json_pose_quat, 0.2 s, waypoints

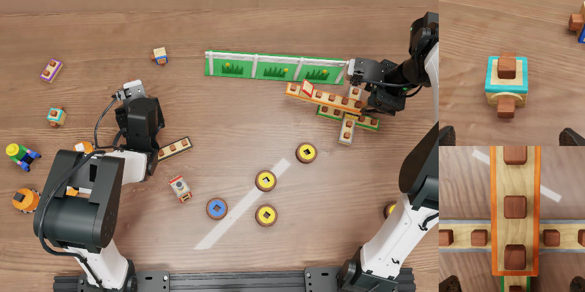R 403 -315 120, 7 26 -96, 95 -30 -1, 58. L 440 235 52, 84 23 -50, 26 -96 0, 58. Camera 20 38 903, 33 -1 -94, -2 -100 0
{"right": {"position": [0.403, -0.315, 0.120], "rotation": [0.082, -0.801, -0.584, -0.106], "gripper": 0.058}, "left": {"position": [0.440, 0.235, 0.052], "rotation": [0.067, -0.858, -0.115, -0.496], "gripper": 0.058}}

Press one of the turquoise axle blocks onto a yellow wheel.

{"left": {"position": [0.442, 0.237, 0.051], "rotation": [0.071, -0.858, -0.119, -0.495]}}
